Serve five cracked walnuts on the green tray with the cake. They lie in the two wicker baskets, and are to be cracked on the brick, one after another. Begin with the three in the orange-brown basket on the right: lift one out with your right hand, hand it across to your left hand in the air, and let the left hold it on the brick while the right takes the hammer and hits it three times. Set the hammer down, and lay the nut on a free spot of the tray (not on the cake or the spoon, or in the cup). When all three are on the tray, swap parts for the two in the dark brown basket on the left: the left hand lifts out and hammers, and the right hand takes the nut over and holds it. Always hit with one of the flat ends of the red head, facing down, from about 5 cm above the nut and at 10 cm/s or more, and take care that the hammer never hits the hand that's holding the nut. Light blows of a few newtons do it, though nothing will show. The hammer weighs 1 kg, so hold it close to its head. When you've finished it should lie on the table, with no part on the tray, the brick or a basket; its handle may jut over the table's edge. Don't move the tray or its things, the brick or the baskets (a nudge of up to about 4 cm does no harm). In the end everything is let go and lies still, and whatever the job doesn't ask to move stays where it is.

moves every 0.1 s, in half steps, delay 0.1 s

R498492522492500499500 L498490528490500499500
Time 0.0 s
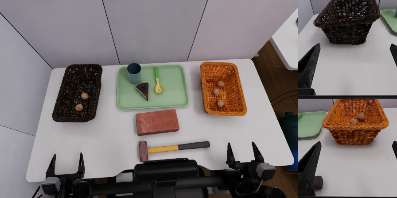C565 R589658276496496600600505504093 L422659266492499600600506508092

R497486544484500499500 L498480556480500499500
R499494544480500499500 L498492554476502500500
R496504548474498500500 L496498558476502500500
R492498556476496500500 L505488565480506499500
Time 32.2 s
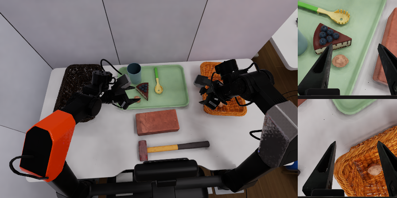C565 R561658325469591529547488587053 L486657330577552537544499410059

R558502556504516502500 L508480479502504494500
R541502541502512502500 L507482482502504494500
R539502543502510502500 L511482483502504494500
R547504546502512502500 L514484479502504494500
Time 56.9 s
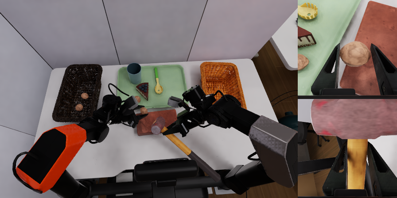C565 R515652282420554473526571565024 L494669315581545538545495411039

R501536466517476481490 L461474565499480508490
R497540464518476479490 L459480567499480510490
R497542464520476479490 L459486567497480512490
R495546464520476479490 L459488567497480510490
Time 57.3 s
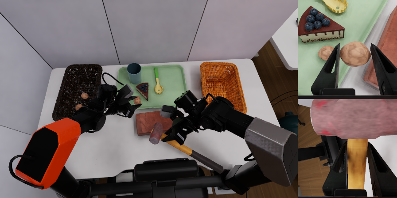C565 R514658278433569474523553582024 L487667326571554546557496418039

R495548465520478479490 L459490567497482510490
R492554467520476479490 L459498567497482512490
R492558469520476477490 L459504567497480512490
R490564473520476475490 L463520559497482510490
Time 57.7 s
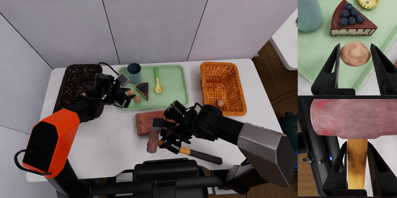C565 R512666274445581480514533593024 L479668338560562551567497425039

R488568477520476475490 L468534554497486508490
R487572483520478475490 L477548540500490506490
R489570487518482477490 L484550529500492504490
R495560490511486481490 L491536519
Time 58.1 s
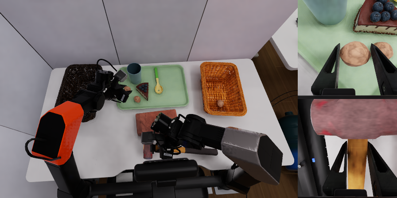C565 R508676272457590489502513599024 L473676346552567554573499431039

R499552492507490482490 L495526512
R500544494505492484490 L497518510
R502538496505492486490 L497514508
R504534496503494488490 L497510508
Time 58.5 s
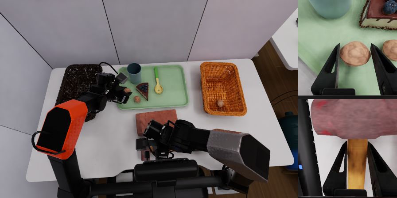C565 R505683272464593494495505600024 L473682347550568553573499432039

R504528496503496490490 L497506508
R504526496503496490490 L497502508
R506526494501494488490 L497502508
R508528495501496488490 L497502508
